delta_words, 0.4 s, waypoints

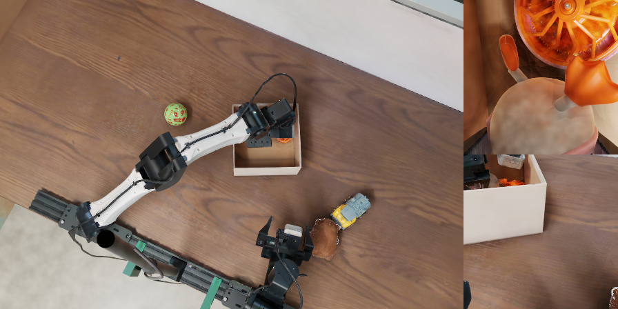R 144 1300 143, 24 39 89, 97 -3 -25, 91. L 80 1396 431, 10 96 26, 3 26 -97, 56. Camera 1428, 0 97 25, 100 0 0

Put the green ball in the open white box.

R right 0 L right 6 up 53 near 4 tipaway 1 tipright 3 open 12
